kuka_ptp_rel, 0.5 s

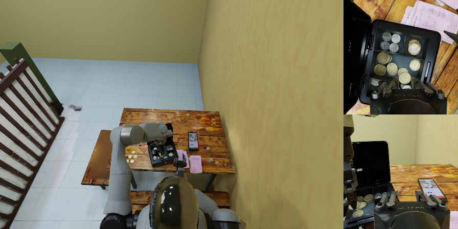R joints -58 66 -25 118 36 -21 64, 501 -56 122, 95 -1 -30, -1 -100 0, 39. L joints 129 87 -51 -78 -111 40 29, 522 85 76, 0 0 -100, -88 -48 1, 28. Camera -117 16 1252, 66 0 -75, 3 -100 3

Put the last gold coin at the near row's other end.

R: GRIP(39.6)
L: PTP_REL {A1 -4.96, A2 -5.21, A3 4.26, A4 -4.49, A5 11.80, A6 -7.26, A7 7.30}
L: GRIP(0.0)
